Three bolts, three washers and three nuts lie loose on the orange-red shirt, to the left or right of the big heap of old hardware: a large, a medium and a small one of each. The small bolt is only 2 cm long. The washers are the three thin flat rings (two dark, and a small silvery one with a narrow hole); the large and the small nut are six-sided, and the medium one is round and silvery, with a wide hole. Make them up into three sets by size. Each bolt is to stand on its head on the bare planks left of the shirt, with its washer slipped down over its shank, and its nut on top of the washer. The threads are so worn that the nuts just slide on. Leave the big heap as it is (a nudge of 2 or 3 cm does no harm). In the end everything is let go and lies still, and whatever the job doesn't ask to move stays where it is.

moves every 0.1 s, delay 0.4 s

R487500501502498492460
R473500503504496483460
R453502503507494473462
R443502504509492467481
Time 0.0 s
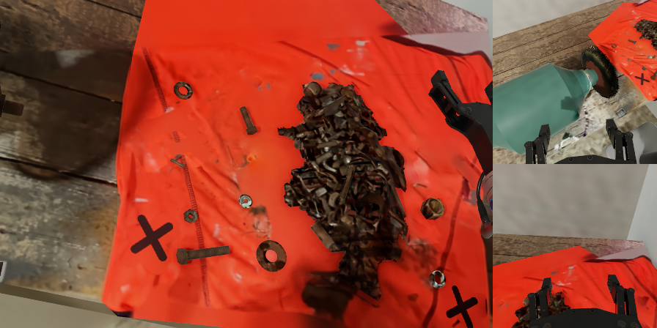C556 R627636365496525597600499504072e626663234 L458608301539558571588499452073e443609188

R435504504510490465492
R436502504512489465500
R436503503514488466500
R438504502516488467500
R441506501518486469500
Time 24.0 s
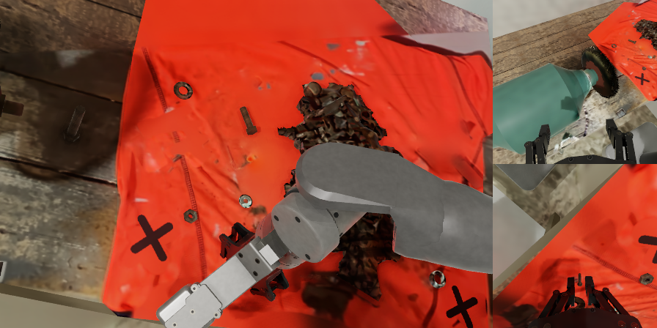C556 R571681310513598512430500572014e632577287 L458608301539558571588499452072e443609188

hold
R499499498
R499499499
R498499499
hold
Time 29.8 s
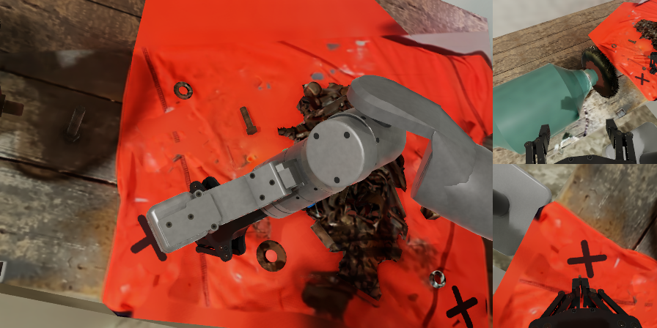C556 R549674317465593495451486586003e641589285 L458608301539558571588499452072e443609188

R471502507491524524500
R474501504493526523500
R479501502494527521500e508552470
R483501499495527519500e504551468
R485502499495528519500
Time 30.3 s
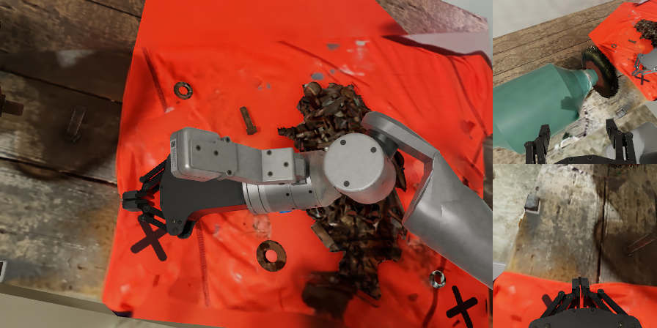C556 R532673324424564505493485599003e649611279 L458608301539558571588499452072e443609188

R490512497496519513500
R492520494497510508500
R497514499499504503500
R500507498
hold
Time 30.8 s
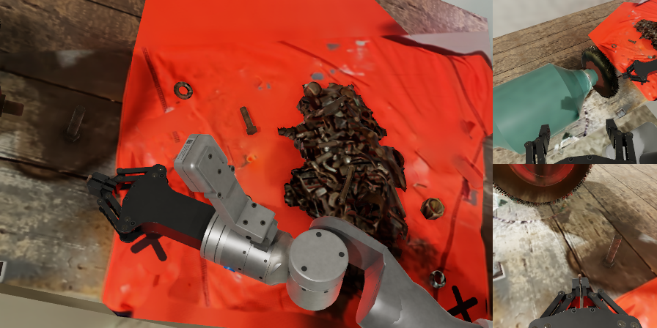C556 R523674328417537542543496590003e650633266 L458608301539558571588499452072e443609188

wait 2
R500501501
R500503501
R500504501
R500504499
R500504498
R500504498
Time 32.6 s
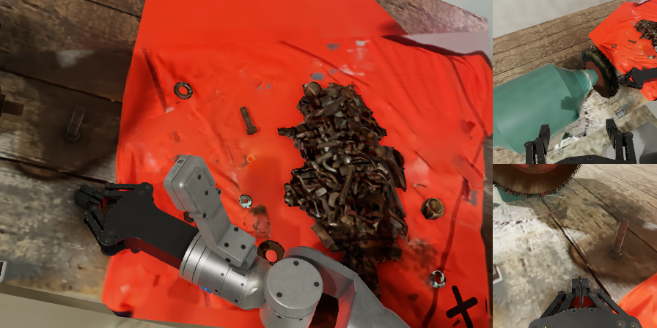C556 R521679328418533546549500587003e647639263 L458608301539558571588499452072e443609188

hold
hold
hold
hold
hold
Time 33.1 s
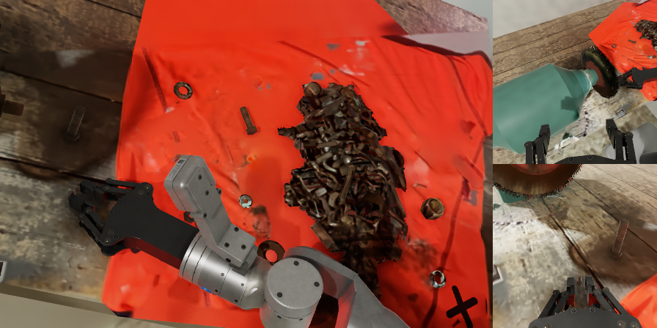C556 R521679328417533546549500587014e647639263 L458608301539558571588499452072e443609188

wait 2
R508495497
R515491493
R521489496498492494515
R521488501497484489515
R525484514497478485510
R527487518496475482500
R536486523497475480500
R541484521497475479500
R553485522498479479500
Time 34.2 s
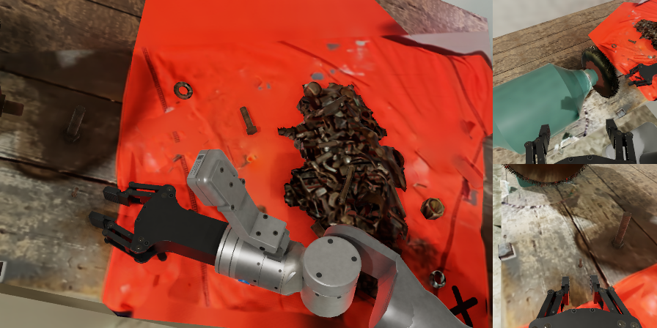C556 R529677324415544529532501595028e653630266 L458608301539558571588499452072e443609188

R560487522500482481500e490464515
R563491518504489488500e510478499
R559493514508495495500
R542506506506498498500
R520516501504499500500
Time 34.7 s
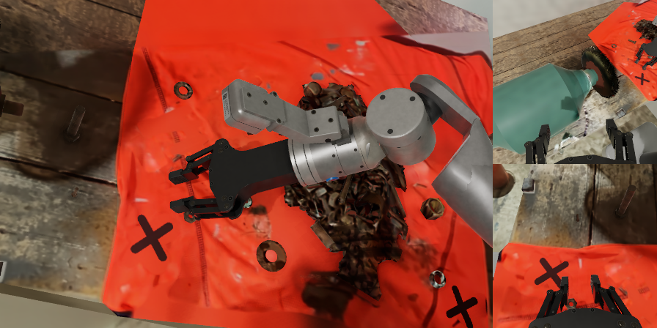C556 R551673329432573488489507599029e650608279 L458608301539558571588499452072e443609188

R505513498
R502505498
hold
hold
hold
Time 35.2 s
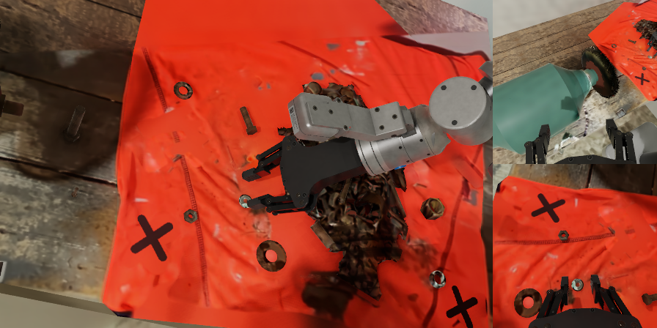C556 R572675333440579489482500598029e656604277 L458608301539558571588499452072e443609188

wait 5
R501505500
R501511501
R502514500
R500513499
R499508499499500500495
R500505499499500500495
R500503499499500499494e497495503
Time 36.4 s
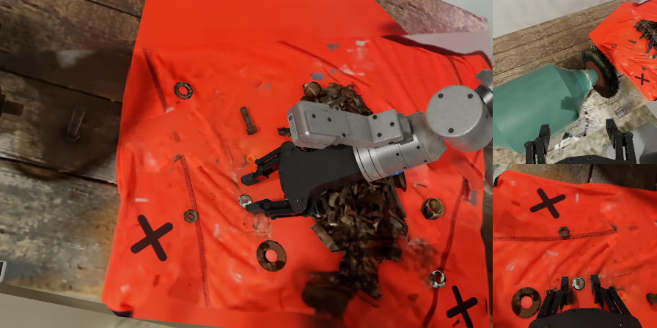C556 R572677333439579490482499598029e656605276 L458608301539558571588499452072e443609188

R500502498499499499494e498495503
R500502500500499499494
R501502500500500500494
R500501499500500500494
R500501500500500500494
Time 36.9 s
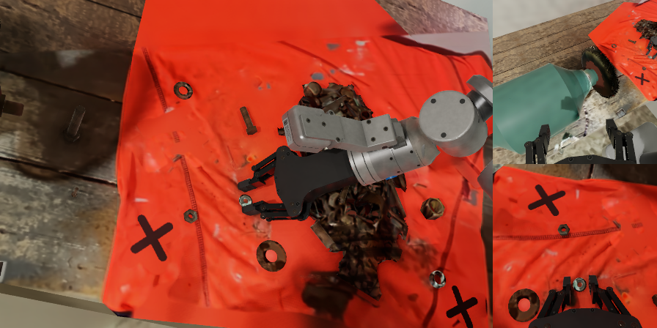C556 R572680333439578489482500598023e655605276 L458608301539558571588499452072e443609188

R500501499500500500494
R501501500500500500495
R497489499499500500507
R494478499
R469477496500503500500
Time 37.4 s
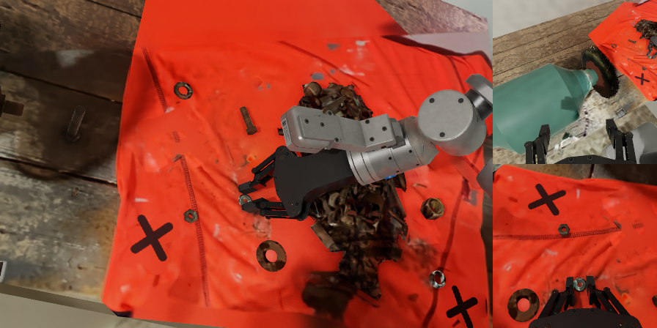C556 R572680333439579489481500598017e655605277 L458608301539558571588499452072e443609188

R447484493500505501500
R430489485500505502500
R428491485500506501500
R428492483500505501500
R429491484501506501500
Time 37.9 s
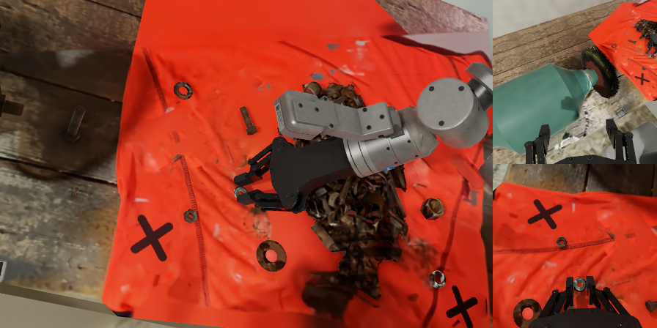C556 R565675333440579490486501599017e653603278 L458608301539558571588499452072e443609188

R446501488501504501500e468520507
R461509490e474521503
R482509497
R493501499
R499498502
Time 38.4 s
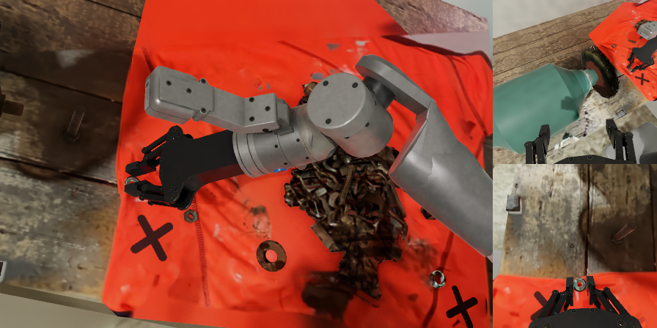C556 R532672329439579499498500600017e639607285 L458608301539558571588499452072e443609188

R499498501
R499498501
hold
hold
hold
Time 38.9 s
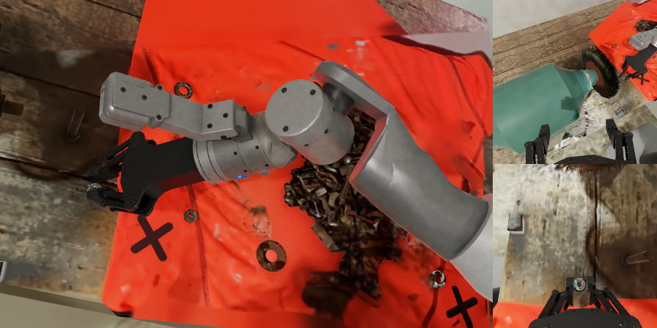C556 R525674327438579499498500600017e633612286 L458608301539558571588499452072e443609188

hold
R495501499e496500501
R487503499e489498503
R484504498e487496504
R491502499e492497503
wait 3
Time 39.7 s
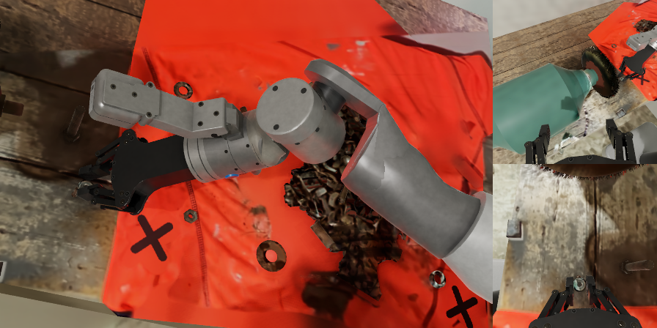C556 R521675327438578499498500600017e631612287 L458608301539558571588499452072e443609188

hold
R501501501
R501502501
R500502500
R500502500
R500503499
R500503499
R500504499
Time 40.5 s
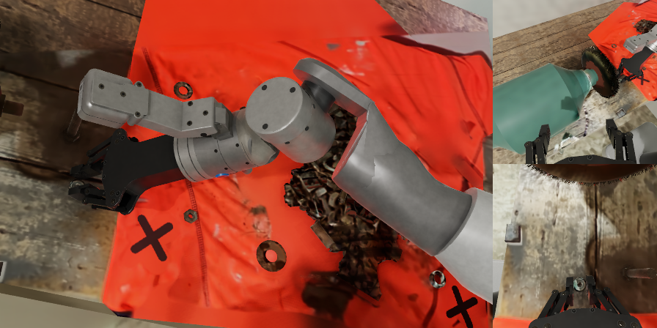C556 R520675327438579499498500600017e629611287 L458608301539558571588499452072e443609188

R500505499
R500508499
R500500500
R500500500500500500500
R500500500
hold
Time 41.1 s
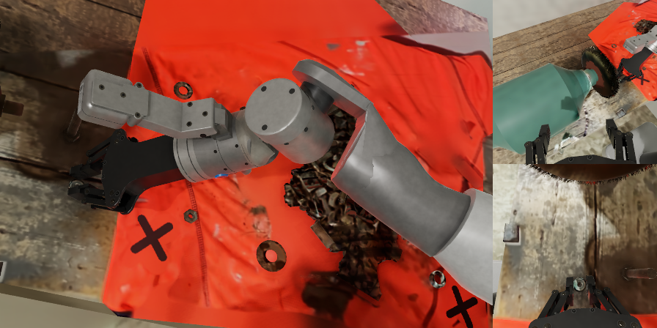C556 R520676328438578499498500600017e629611287 L458608301539558571588499452072e443609188

hold
hold
R501499499e500499500
R501497498500498499500e500496501
R502496498499497499500e499495502
R500497500e499496501
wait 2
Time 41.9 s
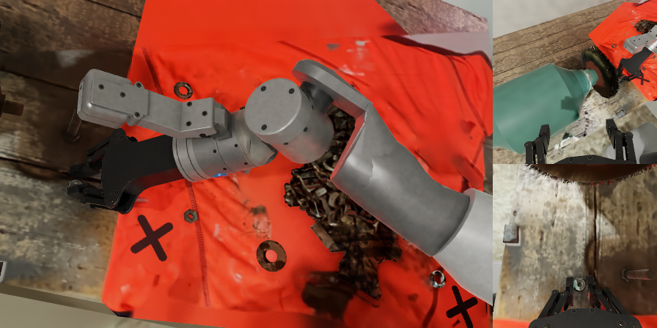C556 R520676327438578499498500600017e629611287 L458608301539558571588499452072e443609188

hold
hold
Re500500500
R499500500e500500500
Re500501500
Re500501500
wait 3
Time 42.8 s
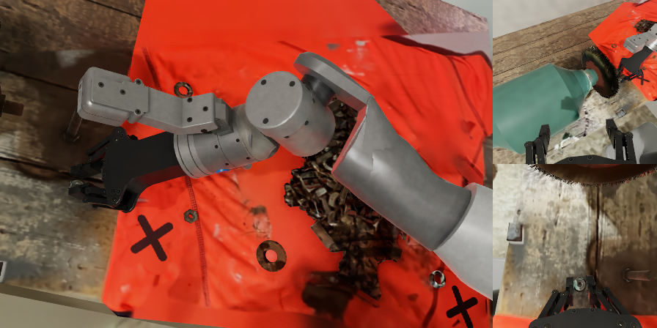C556 R520675327438579497495500600017e629610288 L458608301539558571588499452072e443609188

hold
R500501500
R500502500
R500503500
R500503500
R500503499
R500503499
R500504500
R500505500
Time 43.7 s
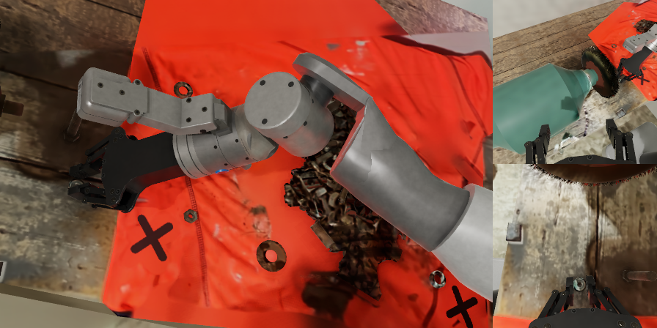C556 R520675327438579497495500600017e628611288 L458608301539558571588499452072e443609188

R500507500
R500508500
R500507500
R500506500
R500506500
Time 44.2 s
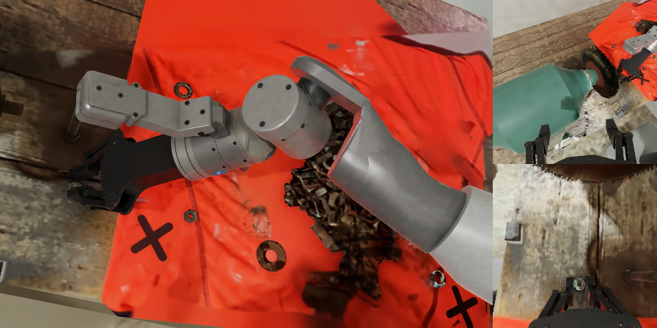C556 R520676327438578497495501600017e628611288 L458608301539558571588499452072e443609188

R501505500
R501503500
R500501501501500500514
R500501501501500500513
R501501500500500500509
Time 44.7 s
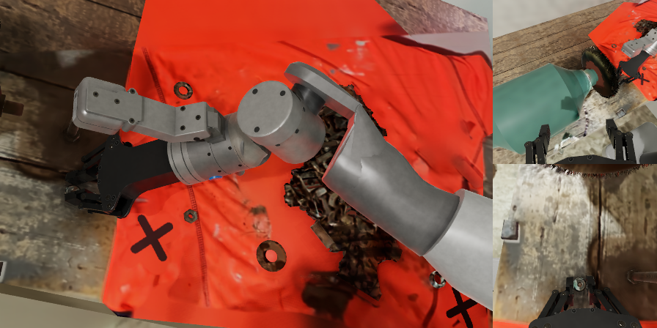C556 R520679327438578497495501600017e628613287 L458608301539558571588499452072e443609188

hold
hold
hold
hold
hold
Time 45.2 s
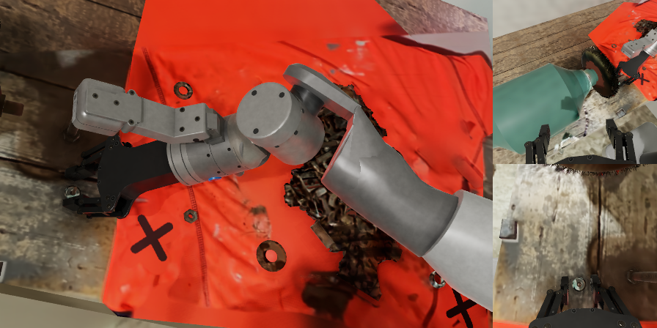C556 R520680327438578497495500600029e628613287 L458608301539558571588499452072e443609188

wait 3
R506490500499501501500
R512480500498502501500
R516478502490510505500
R515482500483518510500
R517491500478523511500
R516494497476524511500
R516494498476525509500
R517494499476526507500
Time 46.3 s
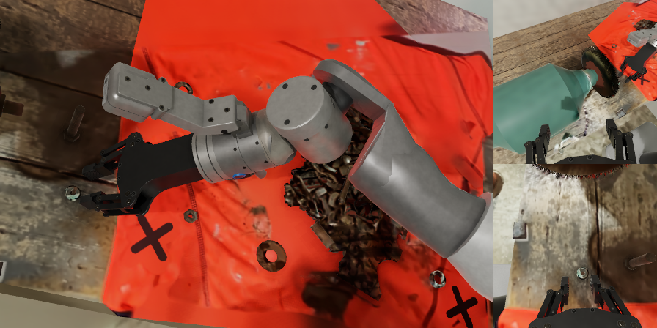C556 R524673326433574495505511599029e634614285 L458608301539558571588499452072e443609188

R518495501480527500500
R521497502483528493500
R525496500492523482500e509494499
R531497500499520471500e509467518
R539499502510522466500e511461520
